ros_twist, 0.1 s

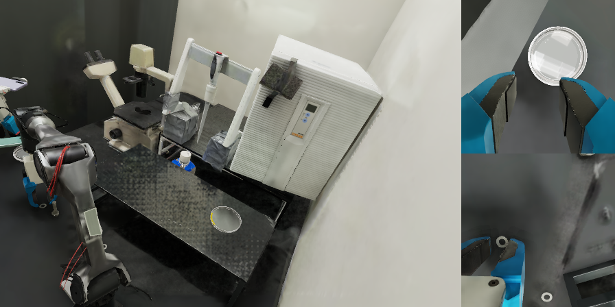R 157 114 25, 2 7 -100, 89 -45 -1, 26. L 250 382 97, 27 13 -95, 39 -92 -1, 44. Camera -242 -525 782, 82 19 -54, 38 -88 27

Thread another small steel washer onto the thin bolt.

right_twist: {linear: {x: 0.000, y: 0.000, z: 0.000}, angular: {x: 0.00, y: 0.00, z: 0.00}}
right_gripper: {position: 0.027}
left_twist: {linear: {x: 0.000, y: 0.000, z: 0.000}, angular: {x: 0.00, y: 0.00, z: 0.00}}
left_gripper: {position: 0.044}
